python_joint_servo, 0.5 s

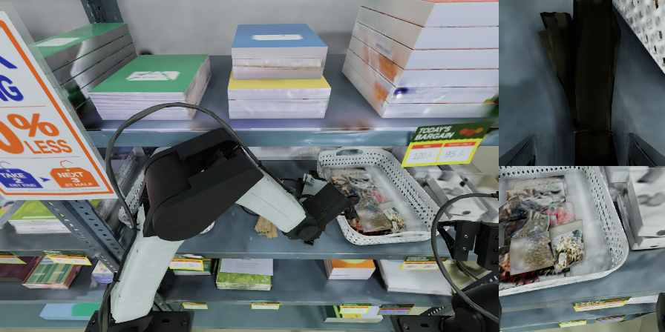R joints 17 5 35 -68 18 12, 134 -325 185, 81 -9 -58, -9 -100 2, 98. L joints -63 122 66 5 -36 -33, 307 -74 25, 76 -20 -62, -27 -96 -3, 57. Camera -99 77 550, 75 2 -67, 2 -100 -2
right.servo_j([0.289, 0.084, 0.614, -1.185, 0.322, 0.212])
right.gripper.move(0.098)
left.servo_j([-1.101, 2.123, 1.154, 0.090, -0.625, -0.579])
left.gripper.move(0.057)

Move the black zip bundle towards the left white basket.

left.servo_j([-1.096, 2.186, 1.188, 0.147, -0.610, -0.572])
